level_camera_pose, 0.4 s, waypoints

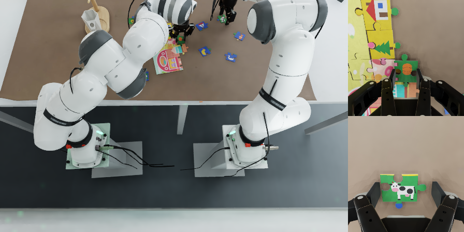R 300 908 916, 0 100 0, 35 0 -94, 77. L 46 896 760, 0 100 0, 98 0 20, 43. Camera 913, 1 94 33, 100 -1 0
R575727479500600500535500406077 L511724440500600500598500520043

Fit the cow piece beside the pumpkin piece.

L512725440500600500598500520033
